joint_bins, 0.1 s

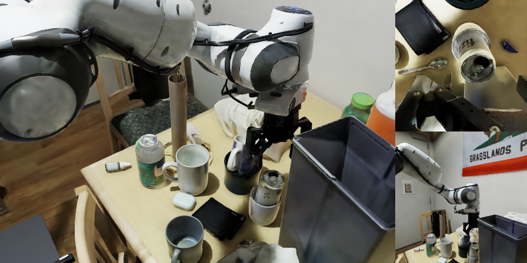R joints -7 34 6 -87 -12 117 113, 689 -55 199, -6 -12 -99, 94 -35 -1, 78. Camera 208 -417 782, 44 62 -65, 81 -58 0

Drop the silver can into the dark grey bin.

128 131 127 126 128 133 128 234
